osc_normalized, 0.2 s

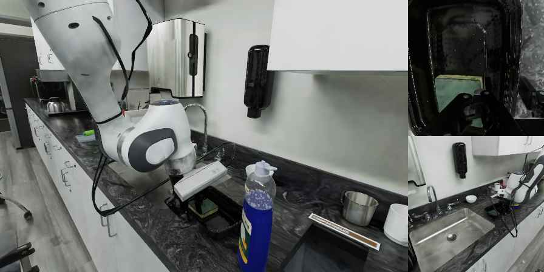R 579 -87 42, 24 -4 -97, -96 15 -25, 38. Camera 231 -472 437, 68 68 -28, 72 -70 3

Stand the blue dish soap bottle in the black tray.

[0.011, -0.081, 0.242, 0.037, 0.029, -0.083, 0.13]
